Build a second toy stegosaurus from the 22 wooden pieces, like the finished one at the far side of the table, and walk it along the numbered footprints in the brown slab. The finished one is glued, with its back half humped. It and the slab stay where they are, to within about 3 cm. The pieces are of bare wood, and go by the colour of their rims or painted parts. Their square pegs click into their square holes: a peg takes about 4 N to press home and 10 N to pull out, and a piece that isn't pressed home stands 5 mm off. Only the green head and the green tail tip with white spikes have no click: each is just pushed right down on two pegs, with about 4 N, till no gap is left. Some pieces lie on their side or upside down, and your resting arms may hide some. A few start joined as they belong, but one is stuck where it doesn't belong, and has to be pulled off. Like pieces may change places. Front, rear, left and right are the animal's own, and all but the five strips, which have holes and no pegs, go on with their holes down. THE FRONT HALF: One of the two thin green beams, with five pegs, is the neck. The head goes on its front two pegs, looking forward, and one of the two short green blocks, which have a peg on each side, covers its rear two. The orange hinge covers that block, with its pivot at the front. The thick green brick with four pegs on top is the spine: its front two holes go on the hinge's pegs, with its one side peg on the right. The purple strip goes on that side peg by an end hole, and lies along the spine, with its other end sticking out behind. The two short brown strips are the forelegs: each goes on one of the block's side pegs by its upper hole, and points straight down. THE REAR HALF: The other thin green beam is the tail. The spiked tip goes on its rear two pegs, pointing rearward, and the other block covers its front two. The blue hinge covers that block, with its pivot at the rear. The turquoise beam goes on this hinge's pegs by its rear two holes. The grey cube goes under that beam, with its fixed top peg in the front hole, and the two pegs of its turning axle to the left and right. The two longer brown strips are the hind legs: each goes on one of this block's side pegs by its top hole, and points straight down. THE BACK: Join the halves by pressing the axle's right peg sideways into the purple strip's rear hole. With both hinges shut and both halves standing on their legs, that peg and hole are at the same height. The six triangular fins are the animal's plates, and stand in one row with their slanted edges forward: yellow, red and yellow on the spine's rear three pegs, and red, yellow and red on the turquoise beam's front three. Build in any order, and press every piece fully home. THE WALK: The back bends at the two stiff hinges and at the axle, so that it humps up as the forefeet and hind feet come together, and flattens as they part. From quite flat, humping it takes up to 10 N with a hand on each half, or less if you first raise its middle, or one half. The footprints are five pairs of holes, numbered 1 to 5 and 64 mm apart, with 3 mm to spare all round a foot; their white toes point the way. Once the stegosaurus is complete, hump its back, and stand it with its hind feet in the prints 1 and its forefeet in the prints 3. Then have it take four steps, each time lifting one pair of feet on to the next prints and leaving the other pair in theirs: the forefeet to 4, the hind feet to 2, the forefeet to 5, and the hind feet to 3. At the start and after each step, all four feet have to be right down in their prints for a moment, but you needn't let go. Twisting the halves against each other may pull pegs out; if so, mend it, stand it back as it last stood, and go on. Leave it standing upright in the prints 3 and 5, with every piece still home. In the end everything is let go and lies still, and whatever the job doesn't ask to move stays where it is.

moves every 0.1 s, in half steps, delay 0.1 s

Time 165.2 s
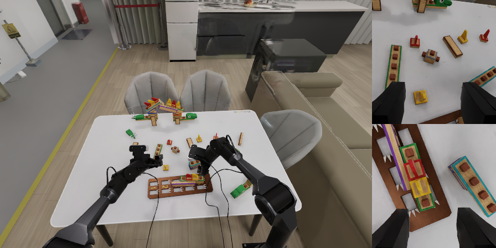C546 R519686357473595514531495595043 L463676364531557576595476480053

R559482519508534504500 L544532544506488496500
R557482517508534504500 L534540534502486500500
R559482517508534504500 L527548523500484506500
R557484515510532504500 L521550517497482510500
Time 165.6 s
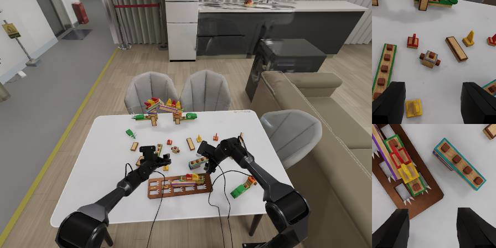C546 R528681356474594522547493588043 L469687371525557578596476487053

R561486513510534504500 L514556507493482516500
R563486513510536506500 L510558499489484517500
R557488515510534504500 L510544495491490514500
R564486511512538507500 L513540489491494514500
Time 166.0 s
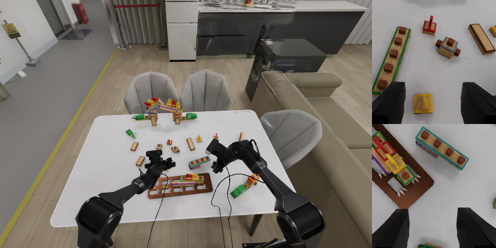C546 R538676355475592531563491578043 L468702372507565576599487502053

R570484508514542507500 L515538487491496514500
R578484504514546509500 L517534487493498512500
R580484502515548511500 L517530487494500510500
R580486500515548511500 L518518493496504506500
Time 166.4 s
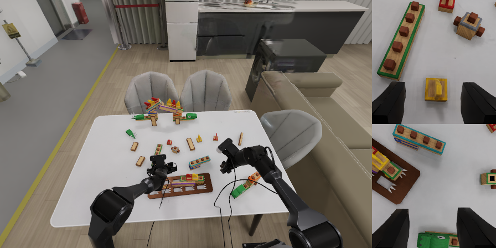C546 R549671351480589542579490560043 L467712369494570571600498510053

R578488500515546511500 L520510497498506502500
R576490498517546511500 L522494501502508498500
R574492496517546511500 L522482501504508496500
R572496494517546511500 L524472503506508494500
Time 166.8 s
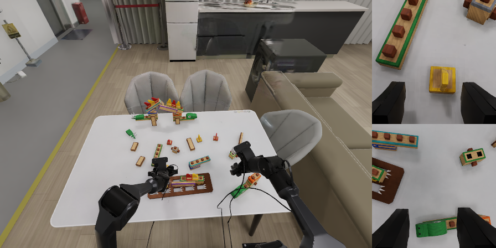C546 R561667345485584553593493537043 L466717369490573568599503511053

R566498497518542509500 L524470503506510494500
R548502508514530505500 L524470501506510492500
R541504512512526505500 L522470501506510492500
R537506514512522503500 L522472501504508492500
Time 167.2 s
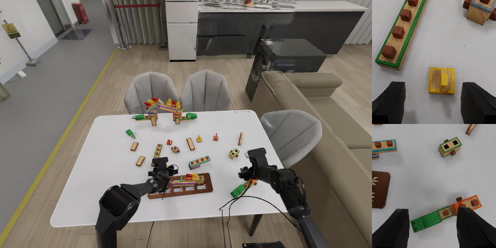C546 R569665340492579560598496518043 L467716369491571570599502510053

R535508516510520503500 L516482497502506494500
R531510520510518503500 L510492497
R529510521508516500500 L504498496
R527510523508514500500
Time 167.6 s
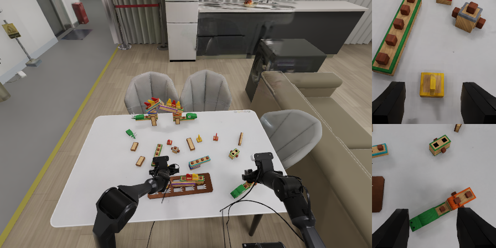C546 R572666337495577564600499509043 L469713369495570571600499508053

R523508527506510498500 L500504498
R521512529506508498500 L498504498
R519516529506508498500
R519520527506510498500
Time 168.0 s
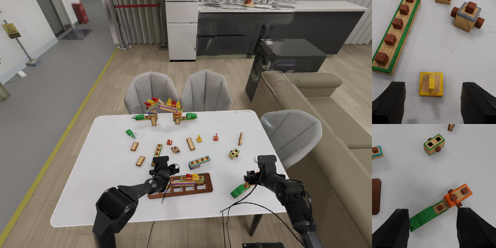C546 R574667336497576565600500504043 L469714369495571571600499508053

R517516529506508498500
R514510533506504496500
R512506535504502496500
R512504535504502496500
